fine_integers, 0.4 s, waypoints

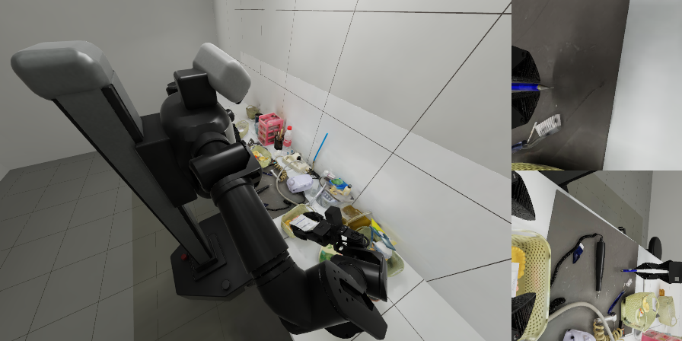R 272 -290 143, -14 84 -53, 99 17 0, 81. L 241 228 42, 4 -35 -94, 99 11 0, 8. Camera -59 -503 810, 34 61 -71, 87 -49 0
27210,-28982,14345,-14479,-17161,-8021,8097,24132,22780,4159,19097,21243,-3469,816

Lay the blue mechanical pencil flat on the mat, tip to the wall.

27224,-28972,14361,-14477,-17161,-8028,8134,23977,22163,4266,26258,13310,-4642,0
